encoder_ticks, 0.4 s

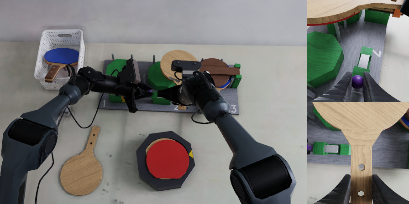R joints 24 115 -90 -3 49 25, 441 -118 132, 36 10 -93, 4 -99 -10, 24. L joints -17 140 -103 -68 50 103, 485 -9 84, 19 -80 -57, -97 -23 -1, 16. Camera -2 -50 946, 46 2 -89, 4 -100 0
2326,3356,1024,2009,2605,2330,24,1858,3642,878,1269,2619,3218,16

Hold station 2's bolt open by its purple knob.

2370,3385,990,1952,2595,2412,0,1872,3633,892,1276,2627,3227,9
